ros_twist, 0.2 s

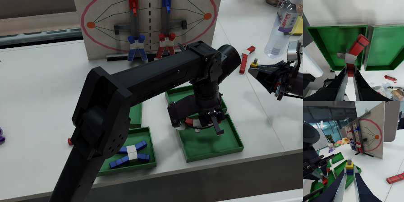R 352 -239 140, 57 82 0, 79 -55 -25, 15. L 261 -106 62, 0 -22 -98, 100 4 -1, 16. Camera -148 109 715, 60 -8 -79, -14 -99 0

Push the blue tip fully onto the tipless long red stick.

right_twist: {linear: {x: 0.000, y: 0.000, z: 0.000}, angular: {x: 0.00, y: 0.00, z: 0.00}}
right_gripper: {position: 0.000}
left_twist: {linear: {x: 0.042, y: 0.072, z: 0.081}, angular: {x: -0.78, y: -0.38, z: -1.27}}
left_gripper: {position: 0.000}
